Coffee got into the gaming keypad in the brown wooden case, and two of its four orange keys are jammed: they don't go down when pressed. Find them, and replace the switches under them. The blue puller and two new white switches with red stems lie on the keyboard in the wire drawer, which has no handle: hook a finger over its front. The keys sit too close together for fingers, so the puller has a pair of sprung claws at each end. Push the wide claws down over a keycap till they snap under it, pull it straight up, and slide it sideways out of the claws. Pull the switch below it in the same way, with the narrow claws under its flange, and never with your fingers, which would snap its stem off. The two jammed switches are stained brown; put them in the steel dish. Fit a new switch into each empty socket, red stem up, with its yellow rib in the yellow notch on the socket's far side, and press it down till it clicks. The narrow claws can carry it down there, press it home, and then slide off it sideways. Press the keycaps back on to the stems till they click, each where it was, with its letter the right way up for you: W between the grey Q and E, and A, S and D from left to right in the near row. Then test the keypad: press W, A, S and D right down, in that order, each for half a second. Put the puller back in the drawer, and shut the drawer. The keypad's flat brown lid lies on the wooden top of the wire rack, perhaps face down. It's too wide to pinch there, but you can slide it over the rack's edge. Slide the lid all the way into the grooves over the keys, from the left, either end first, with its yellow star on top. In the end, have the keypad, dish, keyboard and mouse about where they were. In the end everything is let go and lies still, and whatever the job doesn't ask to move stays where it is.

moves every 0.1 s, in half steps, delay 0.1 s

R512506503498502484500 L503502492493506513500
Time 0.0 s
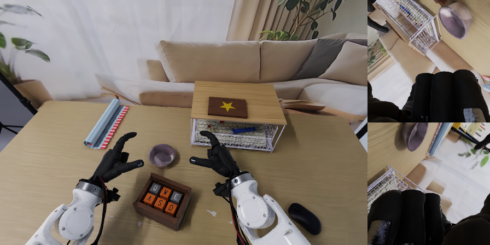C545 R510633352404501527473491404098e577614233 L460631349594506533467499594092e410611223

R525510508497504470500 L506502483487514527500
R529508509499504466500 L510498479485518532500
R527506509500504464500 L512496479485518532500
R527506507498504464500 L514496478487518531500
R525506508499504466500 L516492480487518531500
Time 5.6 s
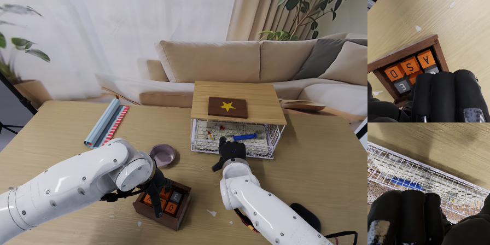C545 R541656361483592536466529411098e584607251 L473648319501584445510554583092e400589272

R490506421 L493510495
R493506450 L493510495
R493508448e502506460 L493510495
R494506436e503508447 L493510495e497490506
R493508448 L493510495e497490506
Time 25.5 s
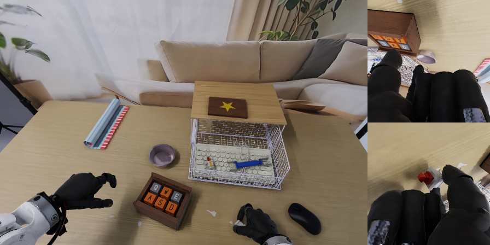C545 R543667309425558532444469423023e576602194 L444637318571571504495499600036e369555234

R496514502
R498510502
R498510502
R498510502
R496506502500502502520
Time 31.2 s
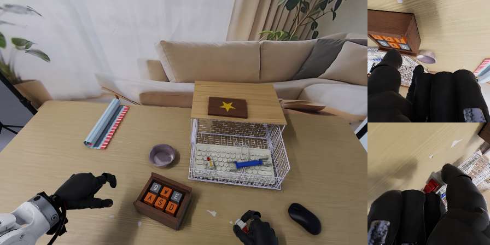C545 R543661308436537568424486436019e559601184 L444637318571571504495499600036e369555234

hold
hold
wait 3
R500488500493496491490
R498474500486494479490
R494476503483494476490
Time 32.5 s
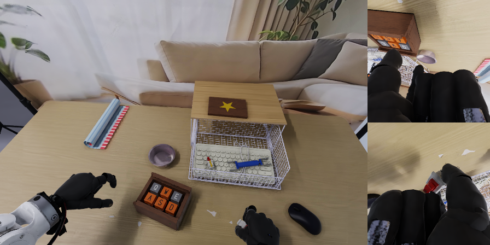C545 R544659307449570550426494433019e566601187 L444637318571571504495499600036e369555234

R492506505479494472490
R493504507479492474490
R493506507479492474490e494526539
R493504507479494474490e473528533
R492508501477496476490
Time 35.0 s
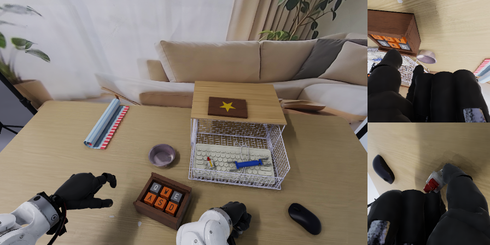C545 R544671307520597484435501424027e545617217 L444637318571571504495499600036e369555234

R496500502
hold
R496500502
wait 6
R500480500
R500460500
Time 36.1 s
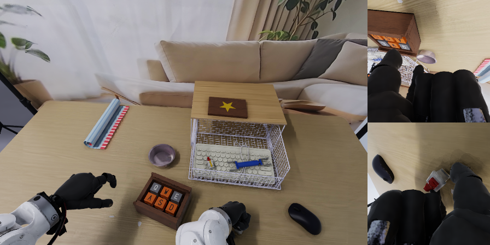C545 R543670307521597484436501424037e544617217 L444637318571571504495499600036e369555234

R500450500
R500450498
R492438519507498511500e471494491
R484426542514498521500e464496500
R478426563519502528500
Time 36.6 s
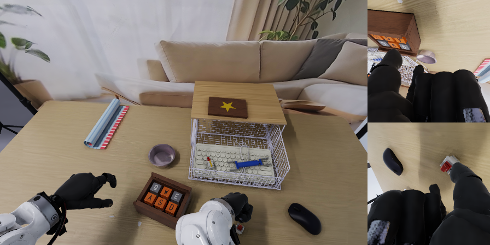C545 R541657310516598487437500422037e542617217 L444637318571571504495499600036e369555234

R476428577521502530500
R478440577519502524500
R481458568516504517500
R478470564514506515500
R486482540507504511500
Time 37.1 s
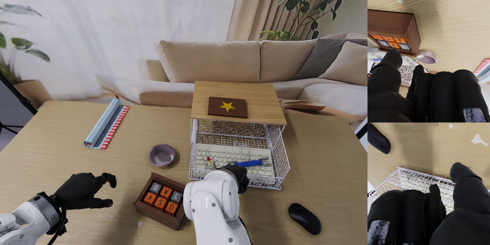C545 R535643328495600502436498423037e536617226 L444637318571571504495499600036e369555234

R486490544507504509500
R480496556509506511500e505500552
R475496567509508511500e508500561
R488496543507504505500
R486504544507504505500
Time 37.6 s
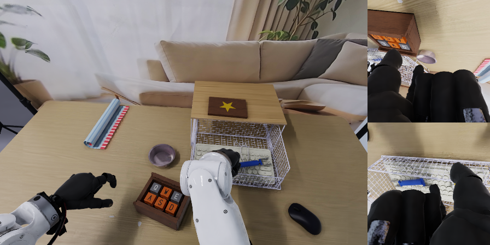C545 R529641341485598510433498426037e534616237 L444637318571571504495499600036e369555234

R482512556507508507500
R476514561507510507500e504492556
R484510542505506506500e517496545
R491512533504504500500
R491516531504506502500
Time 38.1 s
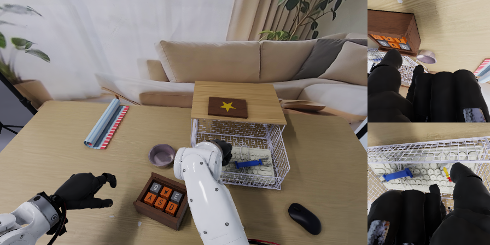C545 R524644352480597517428498430037e534615247 L444637318571571504495499600036e369555234

R488518525502506502500
R494514521502506502500e513496525
R494512517e518498522
R499510514
R497508512502502500500
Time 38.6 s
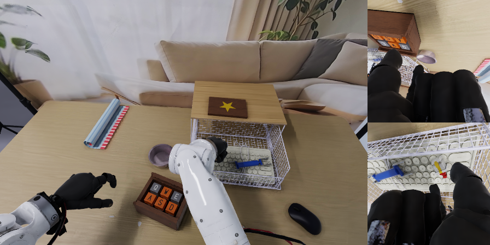C545 R521647358480596520426498433037e535613253 L444637318571571504495499600036e369555234

R497508512
R495508511502504502500
R497508510
R499506506e507498509
hold
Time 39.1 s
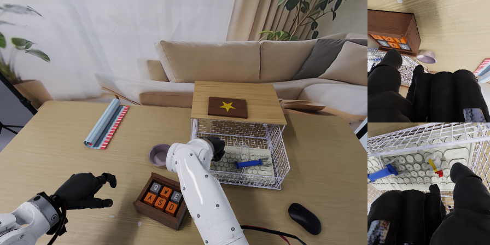C545 R520649361479595522425499434037e534613255 L444637318571571504495499600036e369555234

R504500500
R504502498
R504502498
R504502498
hold
hold
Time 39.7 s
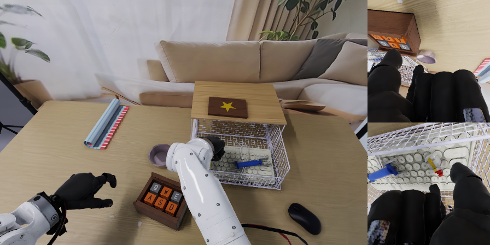C545 R520649361480595522424499434037e535613255 L444637318571571504495499600036e369555234

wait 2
R512514503
R522526504
R521540494
R508548483
R500536484
R501520492
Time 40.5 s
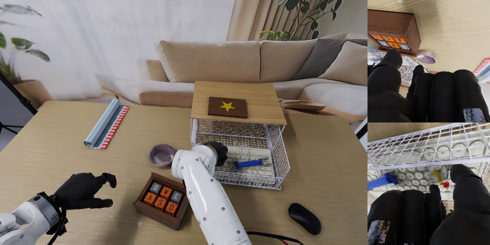C545 R523656360479595522424499435037e537614253 L444637318571571504495499600036e369555234

R500506500500498500462
R500504500500498500462
R500502500500500500483
R500502500500500500483
R500500500500500500483
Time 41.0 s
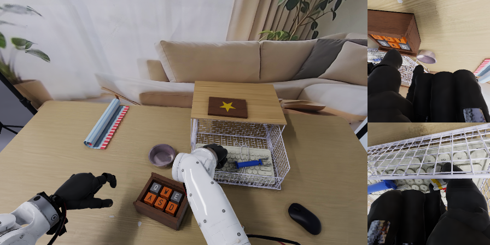C545 R523658359479595522425499434020e537614253 L444637318571571504495499600036e369555234

R501480508
R500460516
R499442526
R499440528
R498460518
R497482508
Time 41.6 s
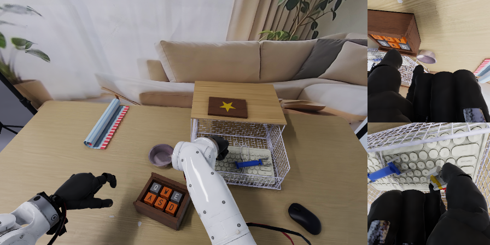C545 R524649363479595522425499434020e537613256 L444637318571571504495499600036e369555234

R496496502
R498496502
hold
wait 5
R497478486498488500490
R493456471496476498490
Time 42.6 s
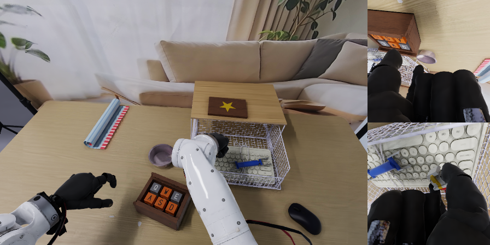C545 R523647363479595521426498433020e537613256 L444637318571571504495499600036e369555234

R494460456498468498490
R491474447498464500490
R494488436498464498490
R495494432498464498490
R495506426496464498490
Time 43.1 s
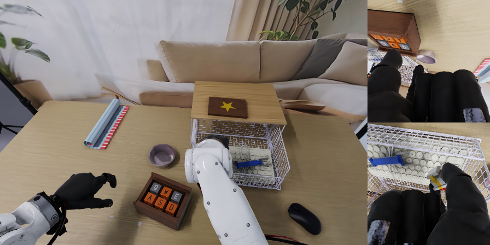C545 R521639349475596510452497412020e548617245 L444637318571571504495499600036e369555234

R496510424496464498490
R497518426498464498490
R501522428498464500490
R501518452498478500490
R506520455498478498490
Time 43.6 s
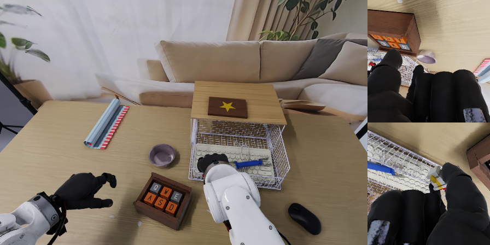C545 R519642334473596501478495403020e560618232 L444637318571571504495499600036e369555234

R500528444498468498490
R506524457498480498490
R504526459498480498490
R501532450500468500490
R508544441498464498490e573470465
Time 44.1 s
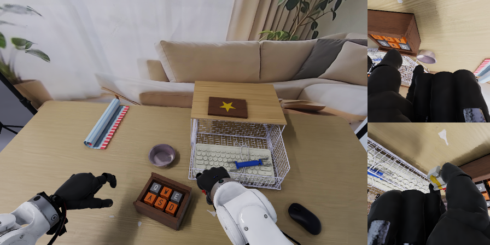C545 R519647323474597494501494400020e570615224 L444637318571571504495499600036e369555234

R510544443496464498490e570468473
R509542451498462496490
R510542455498464496490
R510544461496464498490
R509542465496464498490
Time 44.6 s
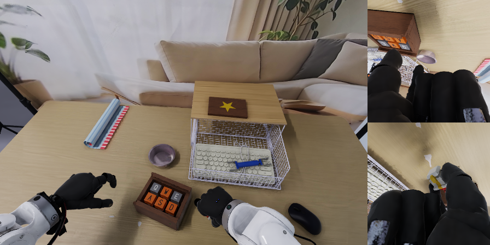C545 R520657311479597485534493406020e585608218 L444637318571571504495499600036e369555234

R512542475498472496490
R506538481498480498490
R505532485500484498490
R505524489500488498490
R503522494
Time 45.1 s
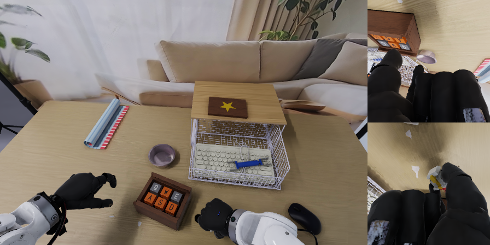C545 R521666306484597480553492416020e591605220 L444637318571571504495499600036e369555234

R502520498
R500518498
R498516498
R498512498
R498510498
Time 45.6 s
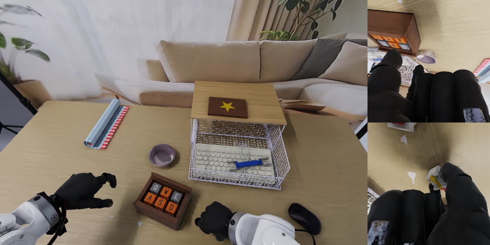C545 R522670306485597480555491417020e591605220 L444637318571571504495499600036e369555234

R498510500
R500508500500500502524
R500504500500500502524
R500502500500502500518
hold
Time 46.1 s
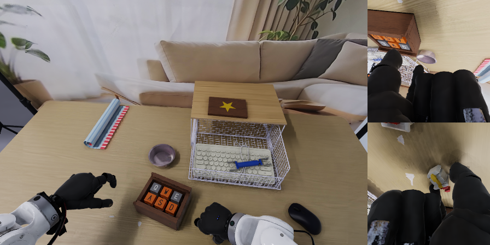C545 R521671306484597480555492417036e591605220 L444637318571571504495499600036e369555234

hold
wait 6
R502476498
R502450498
R494438503507504491500
R488444505514510480500
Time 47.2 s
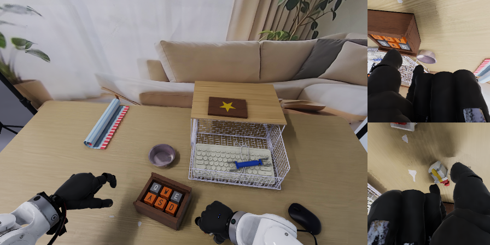C545 R522666305486597480553490415037e591605220 L444637318571571504495499600036e369555234

R474452499518512478492
R468458497518512478492
R465466495518512478500
R466468499520514478500
R466476497518514478500
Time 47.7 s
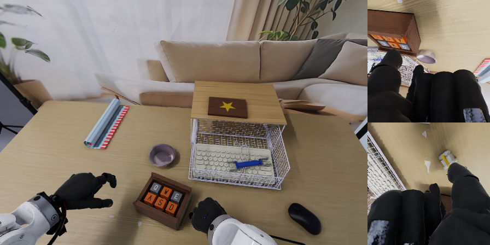C545 R519656306509600497539494408032e584609218 L444637318571571504495499600036e369555234

R466482497518512478500
R472498499512510483500
R478510498509506487500
R488512499509506487500
R490510499507506489500
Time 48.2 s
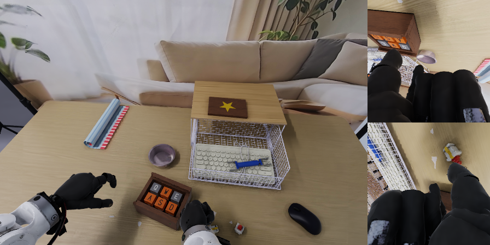C545 R514655306529595509528501404032e573614219 L444637318571571504495499600036e369555234

R492506501
R496502502
R498498504
R498496504
R498498504
hold
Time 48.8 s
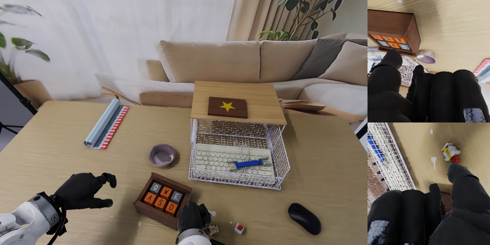C545 R513656306531595510526501404032e572614219 L444637318571571504495499600036e369555234

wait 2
R518520500
R538540498500504500500
R554552495498506498500
R552554495498506498500
R534552497
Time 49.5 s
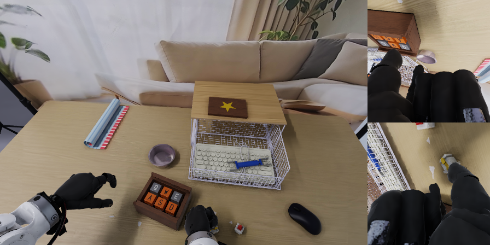C545 R519663306530595509524502403032e575613218 L444637318571571504495499600036e369555234

R514554497
R504536496
R502520496
R498506500500500502469
R500504498500498500469
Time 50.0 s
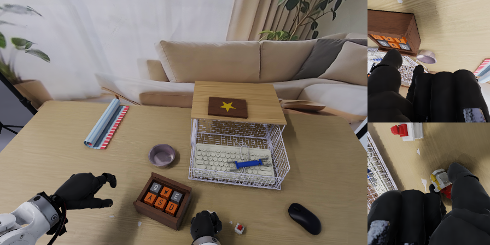C545 R522671306531595509523501403025e576612217 L444637318571571504495499600036e369555234

R500502500500500500486
R502500500500500500486
R502500500500500500486
R502478498
R502456500
R500444500
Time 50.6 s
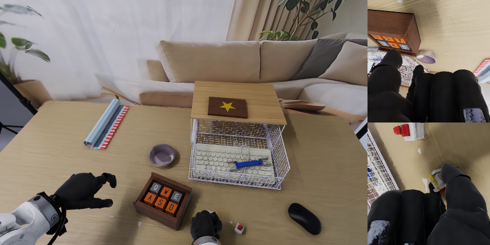C545 R522669306531595509523501403017e576612217 L444637318571571504495499600036e369555234

R500442500
R500466498
R500488500
hold
hold
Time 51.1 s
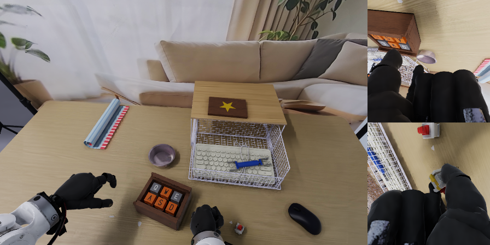C545 R522660306530595509523502403017e578611217 L444637318571571504495499600036e369555234

hold
R508486503497502512490
R515470507494504525490
R524470516497506530490
R524480516497506532490
R532490517495508533490
R534492519495508535490
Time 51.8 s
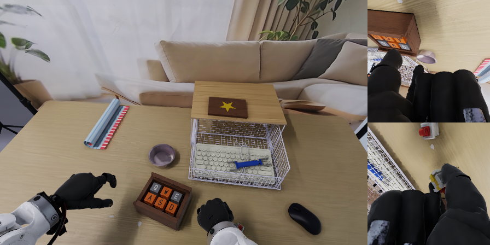C545 R525656307506600503520501402017e584608214 L444637318571571504495499600036e369555234

R538494522497508534490
R540498522497508532490
R542502522495508531490
R544506522493508533490
R544506522495508533490
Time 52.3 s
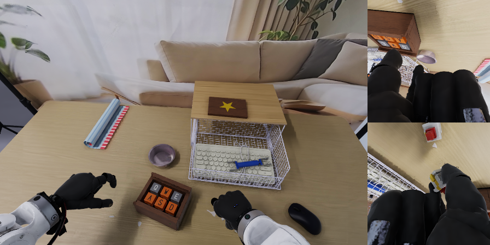C545 R532655312472596498513502401017e591602211 L444637318571571504495499600036e369555234

R546510521495510531490
R544512522493508533490
R544512522493508533490
R544514522495508533490
R540514522495508533490
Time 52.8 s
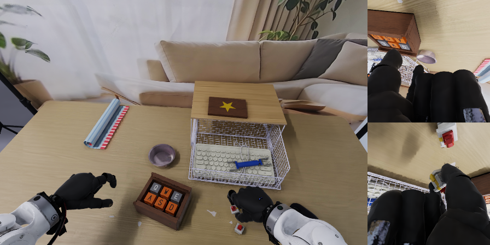C545 R541657317443582495507499400017e593600210 L444637318571571504495499600036e369555234

R538516522493510533490
R534516521493508535490
R530518519493508535490
R528520517495508531490
R517514512498506518490
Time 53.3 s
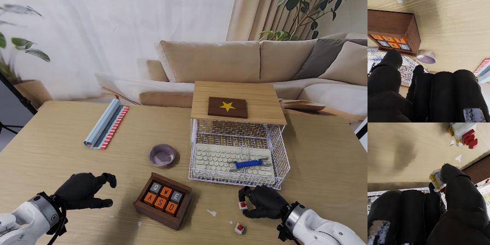C545 R548660321420560495502495400017e592602213 L444637318571571504495499600036e369555234

R513514509497504512490
R507512507499502512490
R507516505499502508490
R503514506499502508490
R503512506499502510490
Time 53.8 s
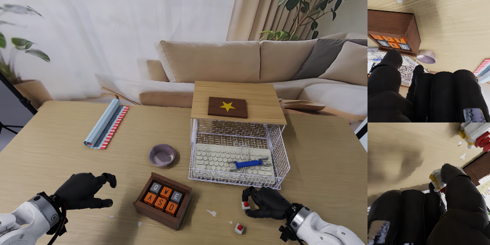C545 R551664322414551496501493400017e591604216 L444637318571571504495499600036e369555234

R505514506499504510490
R502510504499502506490
R498504502
hold
hold
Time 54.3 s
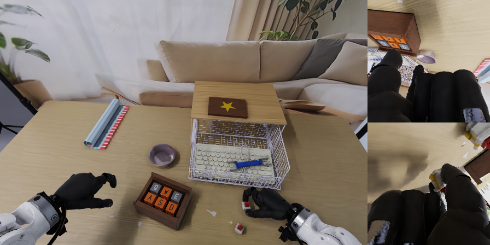C545 R552666323411546497500493400017e590605218 L444637318571571504495499600036e369555234

hold
R498506500
R500512498500502502490
R502516498
R500516498502502502490
R500508500
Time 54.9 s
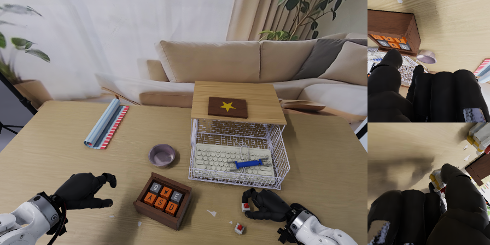C545 R552668323411545498499493400017e589606219 L444637318571571504495499600036e369555234

R500508500
R500508502
R500506500500502500520
R500502500500502500520
R500500500500500500515
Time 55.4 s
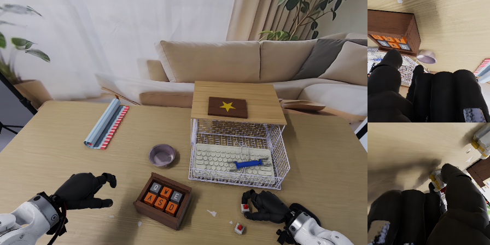C545 R552670323411545499498493400023e588607219 L444637318571571504495499600036e369555234

hold
hold
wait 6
R502480500
R502460500
R500450500
